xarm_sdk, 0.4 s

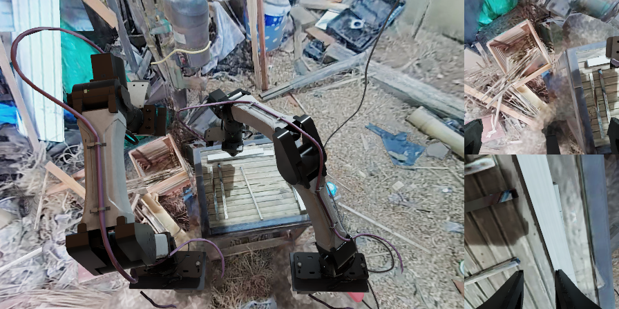R 365 47 72, 2 0 -100, 100 -10 2, 22. L 279 271 315, 46 -1 -89, -1 -100 0, 90. Camera -152 38 869, 53 1 -85, 1 -100 -1
right.set_servo_cartesian([364.6, 46.9, 72.5, 178.7, -0.4, 84.5])
right.set_gripper_position(209)
left.set_servo_cartesian([279.0, 270.5, 315.3, 179.9, -27.5, -0.4])
left.set_gripper_position(850)

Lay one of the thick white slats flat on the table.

right.set_servo_cartesian([378.7, 40.0, 63.5, 180.0, -0.6, 96.1])
right.set_gripper_position(212)
